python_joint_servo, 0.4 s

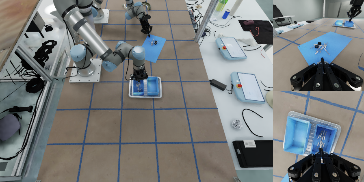R joints 55 -84 125 -132 -89 40, 439 -516 70, 0 0 -100, -97 -25 0, 4. L joints -90 -131 -125 19 41 50, 554 42 16, 35 -75 -56, -90 -43 0, 0. Camera 419 -1112 993, 0 48 -88, 100 -1 0
right.servo_j([0.953, -1.472, 2.183, -2.301, -1.552, 0.700])
right.gripper.move(0.004)
left.servo_j([-1.570, -2.286, -2.183, 0.323, 0.718, 0.868])
left.gripper.move(0.000)

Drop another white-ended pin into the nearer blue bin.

right.servo_j([0.954, -1.432, 2.195, -2.341, -1.554, 0.694])
right.gripper.move(0.018)
